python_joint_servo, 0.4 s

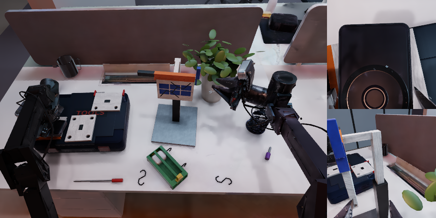R joints -1 106 89 14 -64 -1, 501 -141 311, 43 90 -5, 90 -44 -7, 33. L joints 15 127 121 -71 -28 -66, 446 512 115, 4 49 -87, 100 -9 -1, 70. Camera 4 -4 815, 61 6 -79, 5 -100 -3
right.servo_j([-0.021, 1.847, 1.552, 0.239, -1.112, -0.013])
right.gripper.move(0.033)
left.servo_j([0.261, 2.223, 2.114, -1.238, -0.486, -1.151])
left.gripper.move(0.070)

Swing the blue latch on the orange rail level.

right.servo_j([-0.033, 1.933, 1.772, 0.163, -1.314, 0.003])
right.gripper.move(0.032)
left.gripper.move(0.029)
